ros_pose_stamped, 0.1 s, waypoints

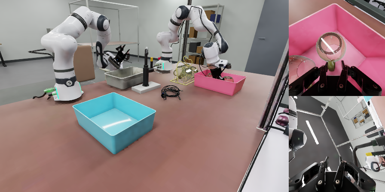R 13 -41 298, 79 -10 61, 59 40 -70, 44. L 639 394 29, 30 32 -90, 75 -66 1, 46. Camera 990 -823 429, -64 65 -40, 71 70 1
right_pose: {position: {x: 0.0135, y: -0.0406, z: 0.2981}, orientation: {x: -0.201, y: 0.393, z: -0.508, w: 0.740}}
right_gripper: {position: 0.0436}
left_pose: {position: {x: 0.6395, y: 0.3939, z: 0.0286}, orientation: {x: -0.887, y: -0.402, z: -0.209, w: 0.086}}
left_gripper: {position: 0.0455}

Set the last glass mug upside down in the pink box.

right_pose: {position: {x: 0.0117, y: -0.0402, z: 0.2936}, orientation: {x: -0.205, y: 0.394, z: -0.508, w: 0.738}}
right_gripper: {position: 0.0438}
left_pose: {position: {x: 0.6195, y: 0.3806, z: 0.0744}, orientation: {x: -0.889, y: -0.401, z: -0.204, w: 0.085}}
left_gripper: {position: 0.0458}
